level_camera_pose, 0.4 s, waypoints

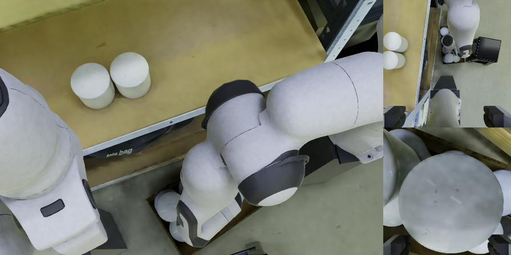R 47 1230 153, 14 99 -10, 59 0 81, 77. L -158 503 89, -2 100 2, 47 2 -88, 78. Camera 1409, 0 95 30, 100 0 0
R512808288514599490559500581077 L460626272498600502547502412078

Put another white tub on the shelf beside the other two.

R512809288514599491559500581078
